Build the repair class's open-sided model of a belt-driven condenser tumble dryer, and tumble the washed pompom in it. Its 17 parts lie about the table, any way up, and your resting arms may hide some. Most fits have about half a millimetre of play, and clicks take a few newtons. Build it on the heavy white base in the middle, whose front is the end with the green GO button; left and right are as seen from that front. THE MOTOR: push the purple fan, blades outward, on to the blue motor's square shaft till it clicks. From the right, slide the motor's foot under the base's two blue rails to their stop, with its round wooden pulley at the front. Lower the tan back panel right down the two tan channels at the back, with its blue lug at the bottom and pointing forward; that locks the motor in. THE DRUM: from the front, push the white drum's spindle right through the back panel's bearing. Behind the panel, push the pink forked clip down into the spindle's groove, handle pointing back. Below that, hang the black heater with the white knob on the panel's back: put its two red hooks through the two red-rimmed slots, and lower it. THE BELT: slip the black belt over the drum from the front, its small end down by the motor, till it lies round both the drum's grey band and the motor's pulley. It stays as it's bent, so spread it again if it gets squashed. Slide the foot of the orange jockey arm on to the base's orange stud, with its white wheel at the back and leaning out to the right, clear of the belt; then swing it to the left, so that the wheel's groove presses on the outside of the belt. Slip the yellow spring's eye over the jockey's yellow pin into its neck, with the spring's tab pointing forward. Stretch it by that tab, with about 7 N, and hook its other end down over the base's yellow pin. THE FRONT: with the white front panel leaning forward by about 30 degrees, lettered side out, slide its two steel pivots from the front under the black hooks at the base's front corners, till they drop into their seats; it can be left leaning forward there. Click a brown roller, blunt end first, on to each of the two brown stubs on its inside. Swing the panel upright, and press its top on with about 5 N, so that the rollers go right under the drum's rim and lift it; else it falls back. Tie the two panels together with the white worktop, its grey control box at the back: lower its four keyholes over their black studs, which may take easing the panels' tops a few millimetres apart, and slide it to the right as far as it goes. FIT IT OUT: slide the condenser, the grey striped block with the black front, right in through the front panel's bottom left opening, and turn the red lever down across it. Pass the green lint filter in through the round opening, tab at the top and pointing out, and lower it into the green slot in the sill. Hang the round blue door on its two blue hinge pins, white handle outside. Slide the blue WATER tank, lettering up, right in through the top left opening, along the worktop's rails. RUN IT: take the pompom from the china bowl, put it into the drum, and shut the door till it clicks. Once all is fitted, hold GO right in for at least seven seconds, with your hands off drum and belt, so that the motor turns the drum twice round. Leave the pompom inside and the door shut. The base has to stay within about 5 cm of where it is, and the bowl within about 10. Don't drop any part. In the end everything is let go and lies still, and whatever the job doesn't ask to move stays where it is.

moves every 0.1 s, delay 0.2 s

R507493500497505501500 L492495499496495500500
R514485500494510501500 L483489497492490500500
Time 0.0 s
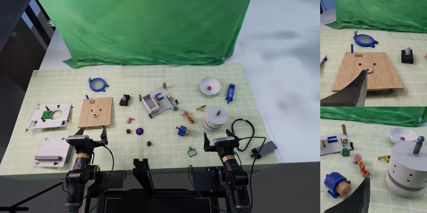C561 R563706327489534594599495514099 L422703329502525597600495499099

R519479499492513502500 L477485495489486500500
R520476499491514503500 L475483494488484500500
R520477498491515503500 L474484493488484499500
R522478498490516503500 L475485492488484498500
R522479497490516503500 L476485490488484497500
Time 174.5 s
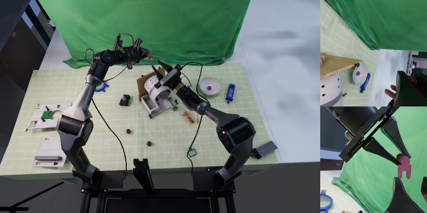C561 R493660390433479572574470560029 L484655402564545562540411524013

R518501495496504499500 L496539518490505508490
R522500496495505499500 L494542519490505509490
R528501499492508498500 L492544517490506509490
R535502500489511497500 L491544514490506509490
R537503501487512497500 L491542512491506509490
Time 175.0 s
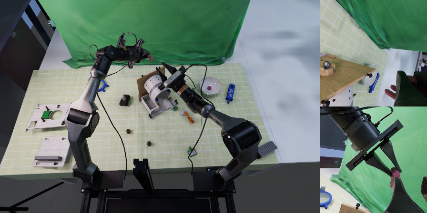C561 R500659387436482575576470558029 L484667409564556553547417531013

R540505499485513498500 L491542509491505508490
R543507497484514498500 L491543506491505508490
R537508497485512499500 L493536503492505506490
R537510493484511499500 L496530498494504505490
R538512489482511500500 L499526494496503504490
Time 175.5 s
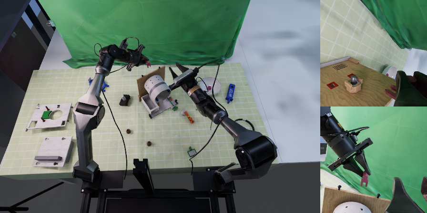C561 R516659385450498586584475548029 L481683414561567542556426537013

R534512488483510500500 L500521493498503503490
R533513484483510501500 L502518492
R534514480483510502500 L504513491
R532514480483509503500 L507509490
R530516477483509503500 L507504492
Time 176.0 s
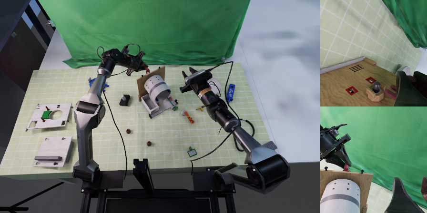C561 R530661379462516591590482541029 L480693412559571538559430539013

R529519474483508503500 L506500494
R529521472483508502500 L504498496
R526522468482507503500 L503498496
R522523465483505504500 L503499496
R517522465484504504500 L503499496
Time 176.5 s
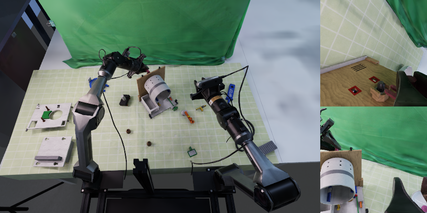C561 R543666368473534590595494531029 L481694411559571539559430539013

R511517475488503502500 L503499497
R507515478489502502500 L502500498
R507513480490502502500
R506513481491502502500
R505512483492502502500
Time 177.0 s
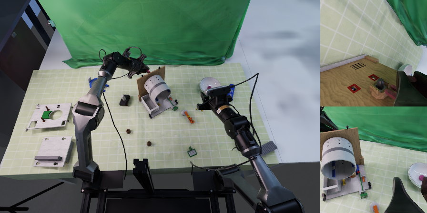C561 R548671356475546585596500528029 L482694410560571538560429538013

R503510486493501503500
R503509488494501503500
R502508490494501502500
R501507491495501501500
R501507491495501501500
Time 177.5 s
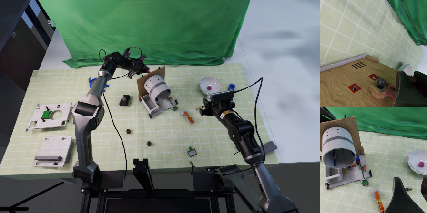C561 R550674351475551582596504526029 L482694410560571538560429538013

R501507491495501502500
R501506493496500501500
R499505496496500501500
R499504498497500501500
R499504499
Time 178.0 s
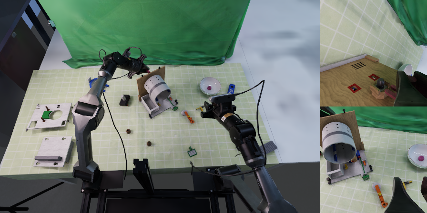C561 R551675348476554581597505525029 L482694410560571538560429538013

R498503499
R499503499
R499503499
R499502500
hold
